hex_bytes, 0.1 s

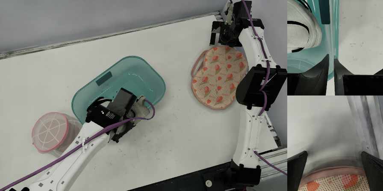R 375 774 537, 5 87 48, 99 0 -10, 91. L -99 711 100, 10 99 10, 63 1 -78, 11. Camera 792, 0 94 33, 100 0 0

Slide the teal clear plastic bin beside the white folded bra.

7787C17AF7E780C8290008B87EB81D8117FD792FFF
